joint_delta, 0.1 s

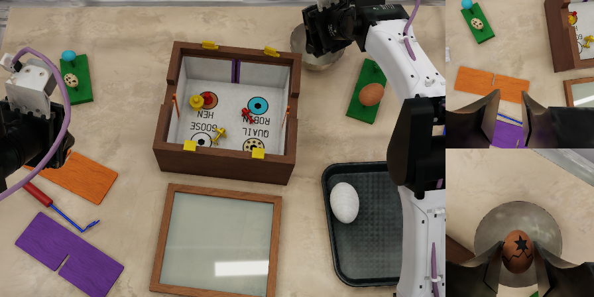R joints 7 140 123 -33 -15 -18, 594 -210 62, 57 32 -75, 49 -87 0, 42. L joints -2 62 54 -33 10 9, 309 270 202, 74 -20 -64, -27 -96 -1, 30. Camera 0 2 855, 40 0 -92, -1 -100 0

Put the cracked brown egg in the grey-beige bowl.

R500496497509502504490 L500500500500500500499
